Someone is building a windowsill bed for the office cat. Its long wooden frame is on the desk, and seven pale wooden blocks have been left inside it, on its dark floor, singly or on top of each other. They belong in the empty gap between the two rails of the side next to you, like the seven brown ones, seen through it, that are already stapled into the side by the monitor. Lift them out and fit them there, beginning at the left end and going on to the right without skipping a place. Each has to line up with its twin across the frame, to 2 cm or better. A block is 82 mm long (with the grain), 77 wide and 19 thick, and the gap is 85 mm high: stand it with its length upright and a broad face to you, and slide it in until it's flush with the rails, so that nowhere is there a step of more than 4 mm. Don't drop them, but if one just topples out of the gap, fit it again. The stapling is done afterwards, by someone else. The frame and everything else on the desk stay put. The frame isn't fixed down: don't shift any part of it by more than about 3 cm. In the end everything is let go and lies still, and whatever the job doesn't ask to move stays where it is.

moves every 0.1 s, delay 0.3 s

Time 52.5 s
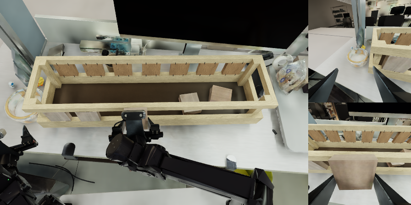C562 R489674325494547588600500507077 L384678315470525592595500531086

R486508504511503502490
R489508506511503502490
R489511505510502501490
R490507504508502501490
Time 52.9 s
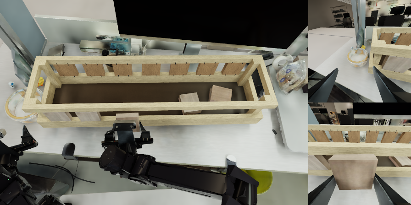C562 R481683325494533594600500506077 L384678315470525592595500531086

R492504504507502501490
R496503503505502501490
R498502503504502501490
R498502503504502500490
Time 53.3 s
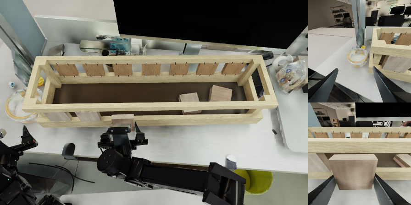C562 R477687327494525597600500506077 L384678315470525592595500531086

R497504504505502500490
R497505504505502500490
R497504504504502500490
R499501503503502500490
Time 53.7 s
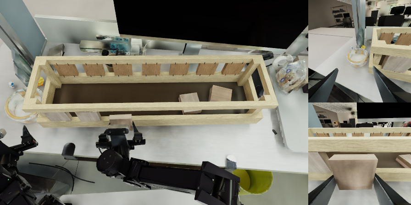C562 R475689327493522597600500507077 L384678315470525592595500531086

R501500502502503501490
R502498501502503501490
R502499501
hold
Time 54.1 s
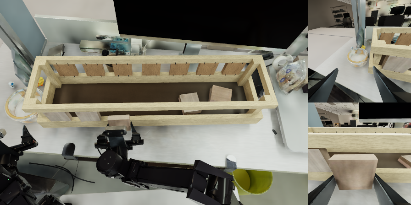C562 R473690328493520598600499508077 L384678315470525592595500531086

hold
hold
hold
hold
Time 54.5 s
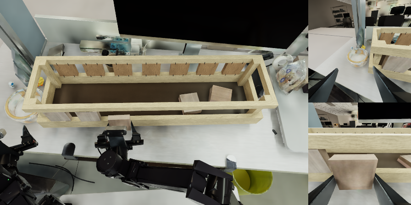C562 R474690328494519598600499506077 L384678315470525592595500531086

hold
hold
R500500503
R499500506
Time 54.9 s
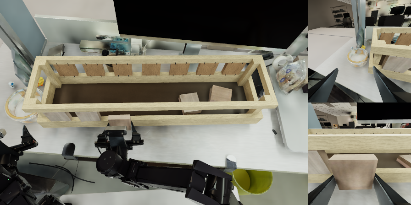C562 R474690328495518598600500505077 L384678315470525592595500531086

R499500508500499499490
R499501508
R497501507
R497501504
R497500503
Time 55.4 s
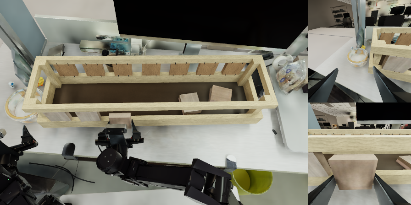C562 R474690331496517598600499504077 L384678315470525592595500531086

R497500505
R496497504
R497495503
R497496500
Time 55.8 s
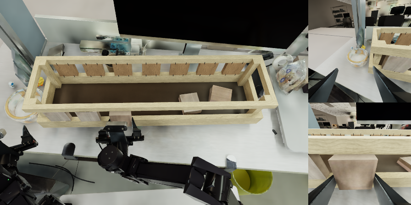C562 R474690332496517598600499504077 L384678315470525592595500531086

R497497503
R497497506
R497497504
R498498506503499501490
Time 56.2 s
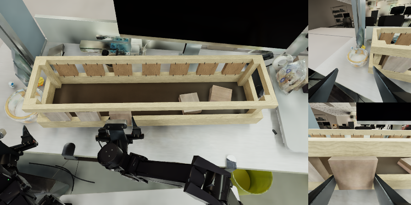C562 R474689334496518598600498504077 L384678315470525592595500531086

R498498507507500501490
R499498506507500502490
R500499505508500501490
R499501506509499501490
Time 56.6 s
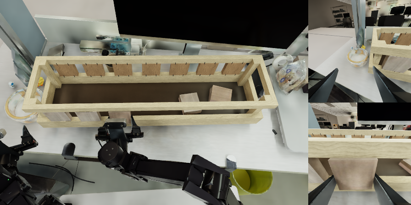C562 R474690335495516599600498505077 L384678315470525592595500531086

R499501504507499500490
R500500502503499500490
R499502500
R499502500
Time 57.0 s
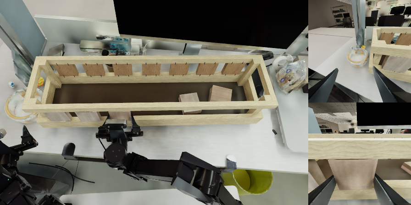C562 R474690338496506600600499504077 L384678315470525592595500531086

R499502500
R498502499
R498502499
R499502499
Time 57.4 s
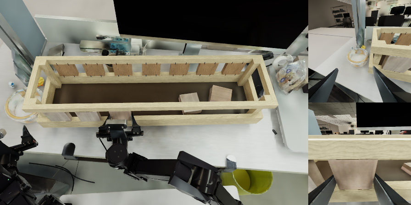C562 R474690338496504600600499504077 L384678315470525592595500531086

R499502500
R499502500
R498501499
R499501499
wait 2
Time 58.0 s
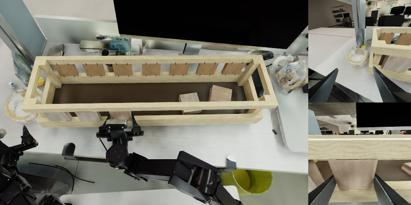C562 R474690338496504600600500504077 L384678315470525592595500531086

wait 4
R500501500500500499514
R500501500500500499511
R500501500500500499510
R500498501
R501498501
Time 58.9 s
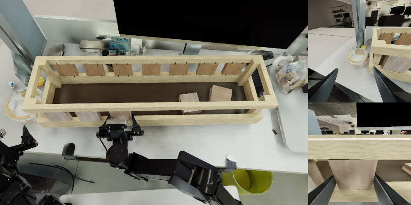C562 R474690338495504600600499505081 L384678315470525592595500531086

R501497501
R500497500
R501497495
R502496490
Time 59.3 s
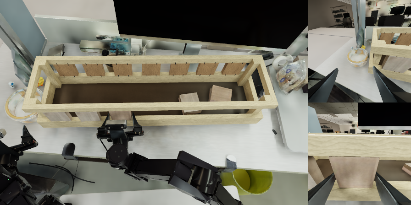C562 R474691338494505600600498506087 L384678315470525592595500531086

R503495485
R503492483
R508488484497500501500
R512484484494500501500
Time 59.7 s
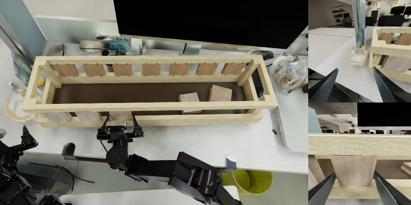C562 R474690335495505600600497505087 L384678315470525592595500531086

R519480488490501500500
R523481491487501499500
R528480494484501498500
R528479495482500497500
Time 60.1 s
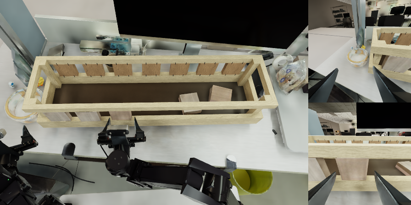C562 R477684330495510599600499506087 L384678315470525592595500531086

R533478498480499497500
R537478500478499497500
R539479506477500497500
R539482509476500497500
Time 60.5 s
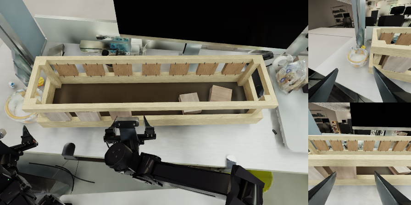C562 R486675328495527596600499505087 L384678315470525592595500531086

R537490512477499497500
R535494514478498497500
R525498510484498497500
R523502512485498497500
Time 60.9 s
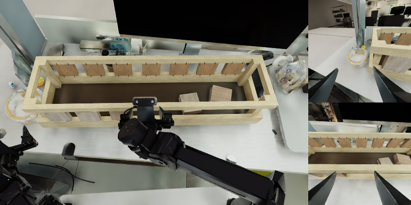C562 R499665332496552585600499505087 L384678315470525592595500531086

R524506516483497497500
R523506516485498498500
R523509515484498498500
R523513516482497498500
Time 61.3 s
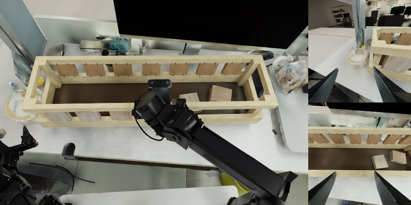C562 R510663339496569573600500506087 L384678315470525592595500531086

R523513515484498498500
R522516512484497498500
R522518513483496498500
R521518511484497498500
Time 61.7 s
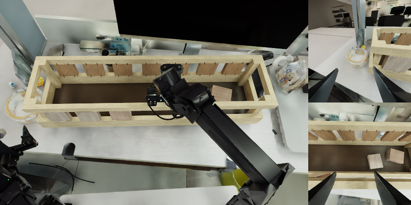C562 R521666348497583556600500506087 L384678315470525592595500531086

R522521508484497498500
R522523507483496498500
R520522506484496498500
R521524502484496498500
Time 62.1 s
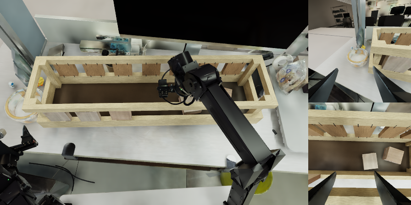C562 R528672354496591540600500509087 L384678315470525592595500531086

R521526500483496499500
R519525499484496499500
R518523496486496498500
R513519494488496499500
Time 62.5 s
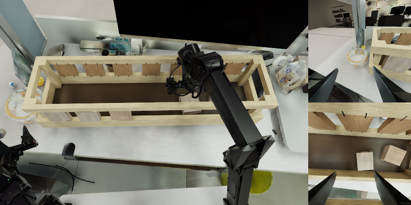C562 R537681358497597523599501512087 L384678315470525592595500531086

R510516493490496499500
R508513493491497500500
R508510494493498500500
R504506494495499500500
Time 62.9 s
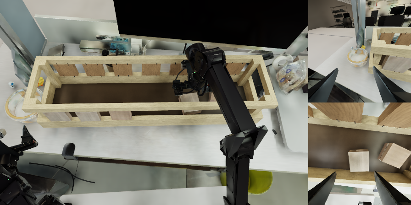C562 R542688358498599510599500515087 L384678315470525592595500531086

R501506494496499500500
R501508494496499500500
R501509495496499500500
R500509496
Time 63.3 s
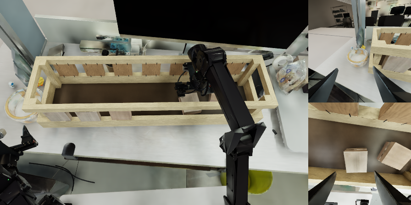C562 R545691358499600505599501516087 L384678315470525592595500531086

R500509495
R500506496
R500500497
R500497496
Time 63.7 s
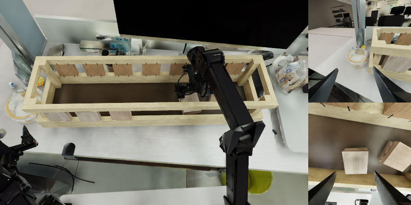C562 R545696357499600502598500517087 L384678315470525592595500531086

R500497495
R500497496
R499497496
R500497496
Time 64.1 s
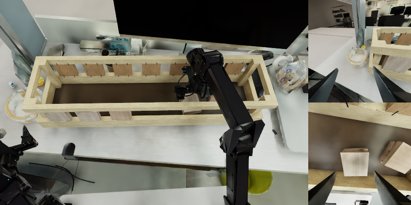C562 R545696357499600502598500517087 L384678315470525592595500531086

R500498497
R500499498
hold
hold
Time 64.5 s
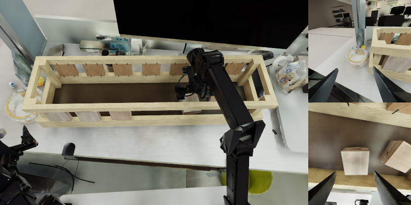C562 R545696357499600502598501518087 L384678315470525592595500531086

R499507500497500499500
R499514501494500498500
R499523502492501498500
R500527500492501498500
R499524500496501498500
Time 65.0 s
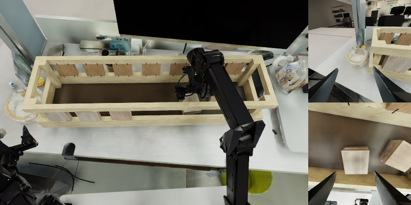C562 R545697357499600499598501518087 L384678315470525592595500531086

R500520501
R500515502
R500509503
R500503503
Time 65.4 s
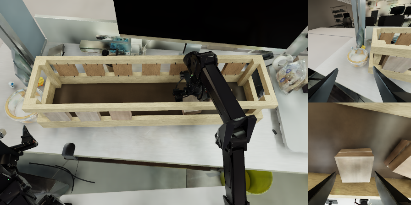C562 R545705356501600492598501517087 L384678315470525592595500531086

R500501502
hold
hold
R501500502500500500460
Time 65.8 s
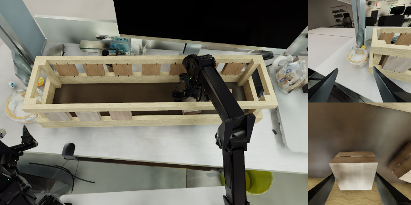C562 R545708357501600492599501517087 L384678315470525592595500531086

R501499502500500500460
R500500501500500500460
R500501499499500500460
R500493499500500500460
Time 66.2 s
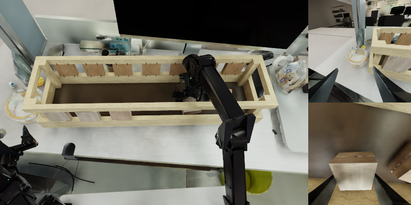C562 R545707357501600493599501517076 L384678315470525592595500531086

R499483500502500500490
R495467501508502501490
R492455502514503502490
R487444503519504503490
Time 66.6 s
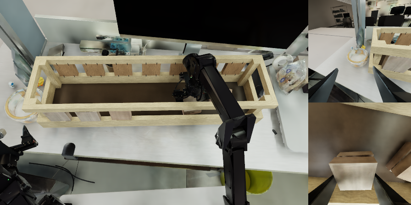C562 R544705357500600493599501517077 L384678315470525592595500531086

R485442504522505503490
R483443501522505503490
R482442499523505503490
R481447494523505503490
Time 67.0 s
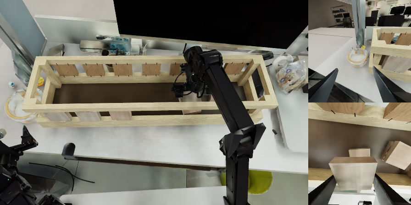C562 R540686357498599514599500513077 L384678315470525592595500531086

R481450490523505503490
R480459481524504502490
R479466475524504502490
R479478474523504502490
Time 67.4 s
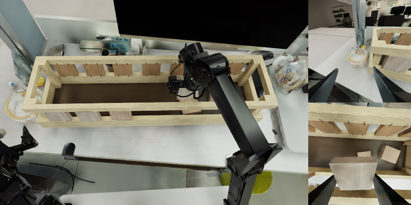C562 R534669354496593537600500509077 L384678315470525592595500531086

R481488476522504503490
R485494481519504502490
R485500484519504503490
R484506484520503503490
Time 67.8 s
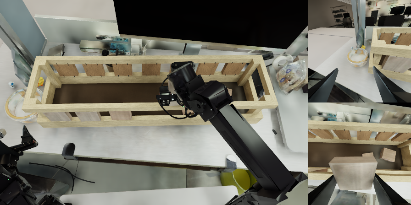C562 R525660340496579562600499508077 L384678315470525592595500531086

R485508485518503503490
R484510489518503504490
R484515491519503504490
R485517492519503504490
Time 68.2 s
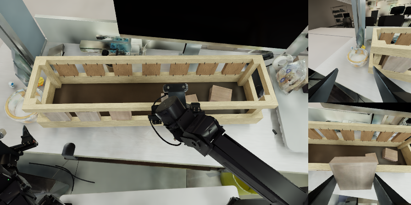C562 R519664332496567574600497508077 L384678315470525592595500531086

R483517496519503505490
R483517500519503505490
R484517502518503504490
R486514505515502504490
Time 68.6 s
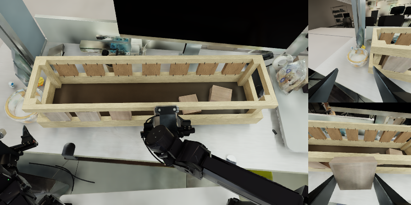C562 R514674326495552585600497507077 L384678315470525592595500531086

R489508507513502504490
R490505508511502503490
R492504506509502503490
R494502505508502502490
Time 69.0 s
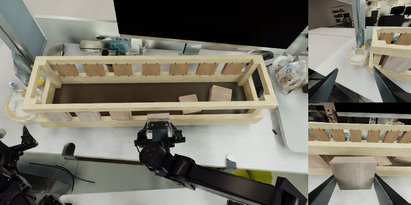C562 R508684326495536593600498507077 L384678315470525592595500531086

R497498504506502502490
R498497504505502502490
R497499505504502502490
R497502505504502501490
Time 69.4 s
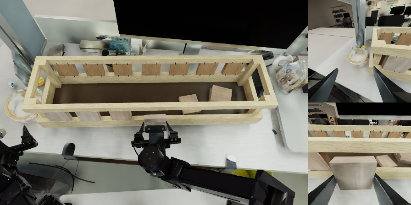C562 R506687327494528596600499506077 L384678315470525592595500531086

R497502505505501501490
R497501505505501502490
R498498504504502502490
R500496503503502502490
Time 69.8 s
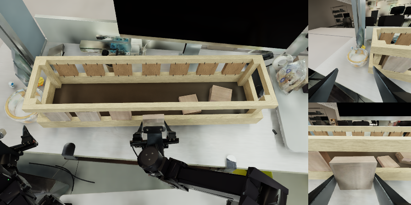C562 R504689328494525597600499506077 L384678315470525592595500531086

R501496503502502501490
R501496502
R501497502
R500497502
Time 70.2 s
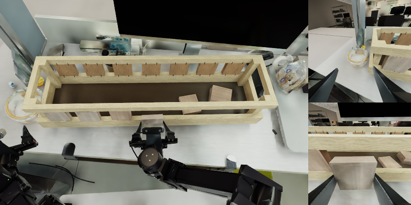C562 R504690329494523597600499507077 L384678315470525592595500531086

R500497502
R500497501
hold
hold
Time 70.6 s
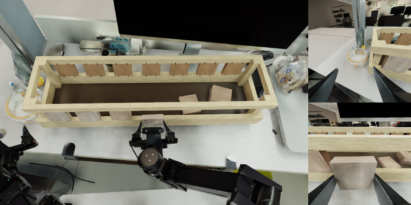C562 R504689329495522597600499506077 L384678315470525592595500531086

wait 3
R500500503
R500500506
R499500506
R498501506
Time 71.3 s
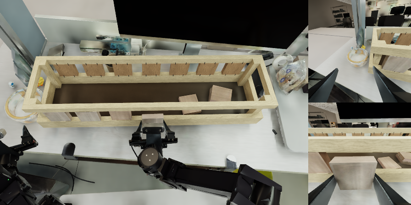C562 R504689329495521598600500505077 L384678315470525592595500531086

R497502507
R497502505
R497501504
R497500504
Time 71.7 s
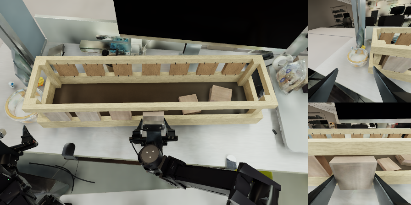C562 R504688332497521598600500504077 L384678315470525592595500531086

R497498504
R497495502
R497497501
R497497503
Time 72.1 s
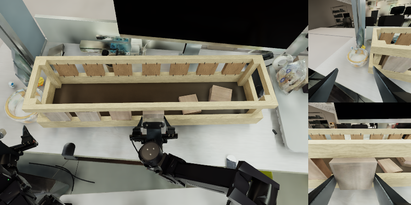C562 R504688334497521598600500504077 L384678315470525592595500531086

R497497506
R498496506
R498497506505499501490
R497498507509499502490
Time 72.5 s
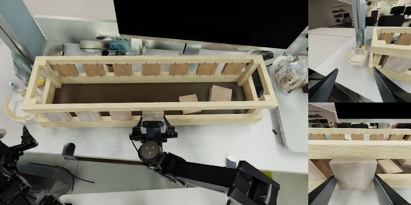C562 R504688334496522597600499504077 L384678315470525592595500531086

R498497506508499502490
R499498505508500501490
R499500505509500501490
R500501504507500501490
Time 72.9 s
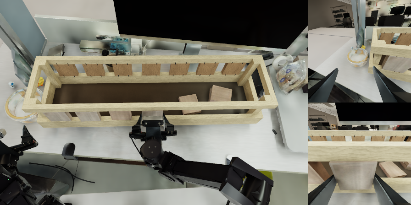C562 R503688337495516599600499505077 L384678315470525592595500531086

R500501501503499501490
hold
R500502500
R499502500
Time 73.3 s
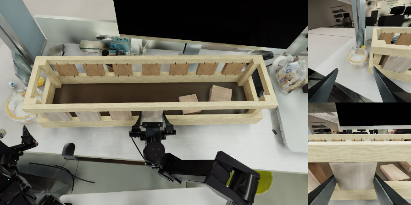C562 R503688339496508600600500504077 L384678315470525592595500531086

R499502499
R498502499
hold
hold
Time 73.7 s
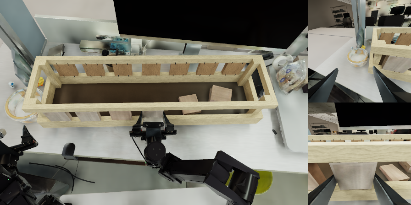C562 R504689339496507600600500504077 L384678315470525592595500531086

hold
hold
R500501500500500499514
R500501500500500499511
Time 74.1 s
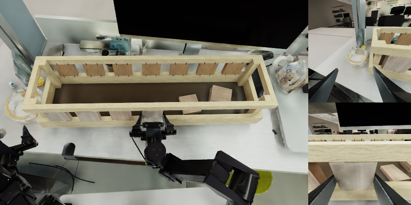C562 R503689339495507600600500505077 L384678315470525592595500531086

R500501500500500499510
hold
hold
hold
